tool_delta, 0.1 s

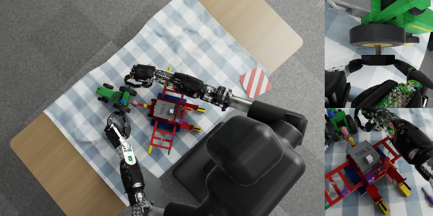R -146 1060 224, -64 74 -20, -76 -58 28, 47, tips 15 14 146, -2 85 141, -2 40 81, -17 39 79, -33 39 78. L -198 1059 75, 15 25 96, -79 -55 27, 47, tips 7 16 147, 22 86 138, 14 40 79, 28 40 75, 44 41 72. Camera 1104, 0 99 10, 100 0 0

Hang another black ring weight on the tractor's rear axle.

R503499502500500499484t500500500i500500500 L500499502500501500485t500500500i500500500
